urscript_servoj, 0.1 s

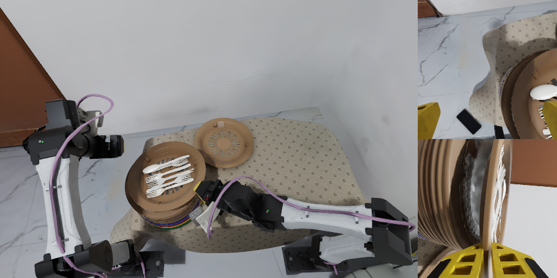R joints 70 79 50 4 12 -86, 177 78 216, 49 77 -41, 20 35 91, 5. L joints 14 77 99 -82 5 11, 278 362 317, 50 2 -87, 2 -100 -1, 94. Camera -118 43 943, 55 0 -83, -3 -100 -1
servoj([1.2227, 1.3732, 0.8643, 0.0783, 0.2044, -1.4974]) # right
rq_move(240) # right
servoj([0.2377, 1.3435, 1.7200, -1.4345, 0.0960, 0.1900]) # left
rq_move(0) # left

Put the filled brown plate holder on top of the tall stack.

servoj([1.2280, 1.4045, 0.8851, 0.1117, 0.1826, -1.4978]) # right
rq_move(255) # right
